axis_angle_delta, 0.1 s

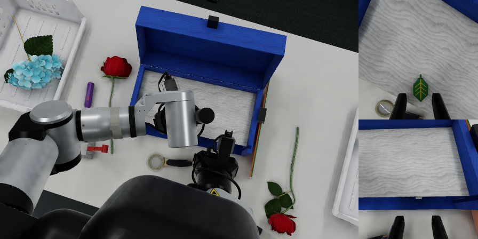R 290 -82 87, 66 6 -75, 9 -100 0, 38. L 349 59 108, 17 12 -98, 57 -82 0, 36. Camera 168 -9 1071, 19 6 -98, 30 -95 0

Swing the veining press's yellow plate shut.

right position: 0.0 0.0 0.0; rotation: 0.31 -0.14 0.94 0.1; gripper: 3.8
left position: 0.3 0.2 2.7; rotation: -0.40 -0.40 0.82 1.2; gripper: 3.6
